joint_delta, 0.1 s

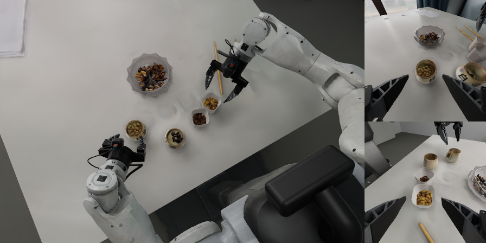R joints -52 -48 47 -82 8 -1 89, 365 -105 87, -30 64 -71, 91 42 -1, 80. L joints 108 -69 -113 -121 17 44 -69, 363 255 94, 56 -43 -71, -61 -79 0, 80. Camera 150 161 941, 21 -11 -97, -48 -88 0

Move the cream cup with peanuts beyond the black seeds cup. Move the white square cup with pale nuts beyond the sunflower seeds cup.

R475496493480487512466500 L477489536530512491526500
